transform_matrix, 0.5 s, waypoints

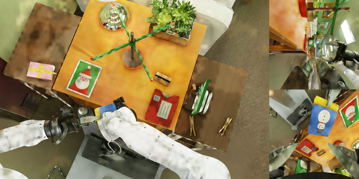R 365 16 160, 25 -2 -97, 62 77 14, 108. L 300 147 94, 58 -82 0, 0 0 100, 2. Camera 224 -60 1336, 20 9 -98, 39 -92 0
right matrix: -0.742 0.623 0.247 0.365 0.638 0.770 -0.022 0.016 -0.204 0.141 -0.969 0.160; gripper: 0.108
left matrix: 0.815 0.003 0.579 0.300 0.579 0.005 -0.815 0.147 -0.005 1.000 0.002 0.094; gripper: 0.002

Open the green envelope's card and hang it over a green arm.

right matrix: -0.633 0.771 0.063 0.332 0.773 0.635 0.001 0.093 -0.039 0.049 -0.998 0.162
left matrix: 0.815 0.003 0.579 0.299 0.579 0.005 -0.815 0.146 -0.005 1.000 0.002 0.093; gripper: 0.000
